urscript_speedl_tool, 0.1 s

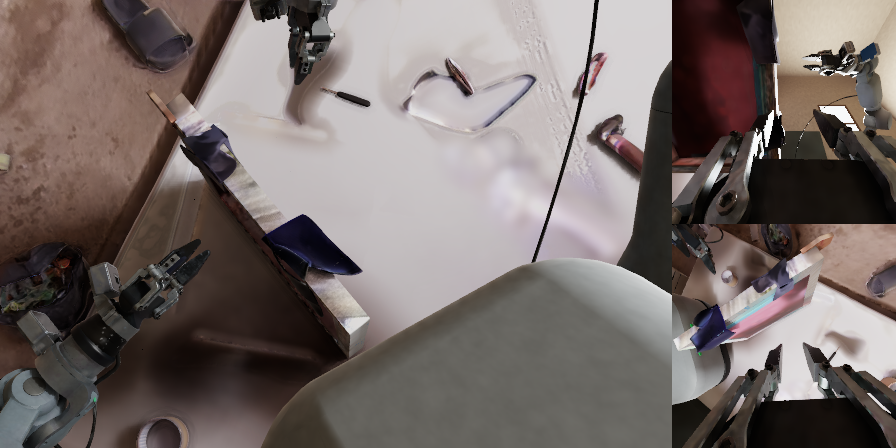R -56 728 447, -24 95 -21, -25 15 96, 30. L -188 789 202, 72 -1 70, -2 -100 1, 56. Camera 1180, 0 96 29, 100 0 0

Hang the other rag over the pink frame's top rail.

halt
